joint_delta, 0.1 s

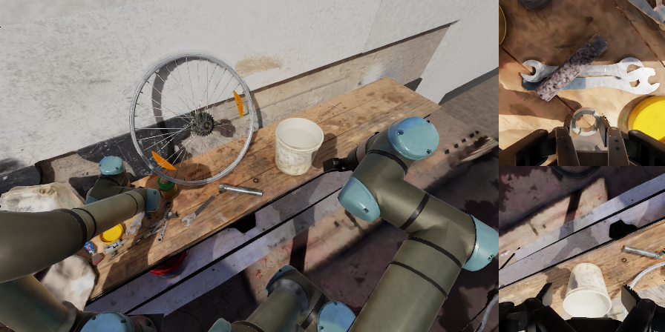R joints 46 -128 110 -95 -71 -40, 370 -357 420, 48 -1 -88, -1 100 -2, 87. L joints 84 -77 124 -139 -78 -80, 487 446 36, 5 21 -98, -97 26 1, 39. Camera -71 -55 980, 63 -3 -77, -4 -100 1

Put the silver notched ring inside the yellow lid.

L500474488537500500461
